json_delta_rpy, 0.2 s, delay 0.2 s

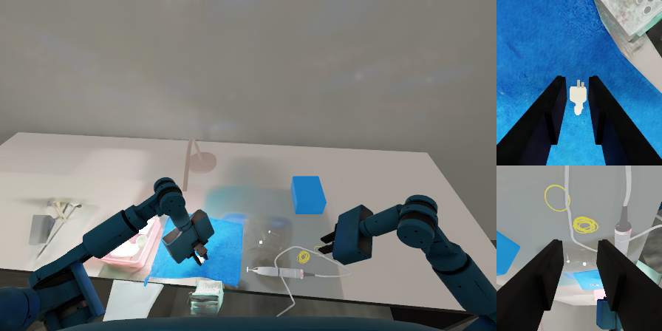R 415 -231 105, 19 43 -88, -92 39 -1, 29. L 415 155 19, -19 -21 -96, -73 69 -1, 19. Base. Camera 61 -1 770, 73 0 -69, 0 -100 -1

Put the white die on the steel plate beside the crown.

{"right": {"grip": 0.41}, "left": {"grip": 0.12}}
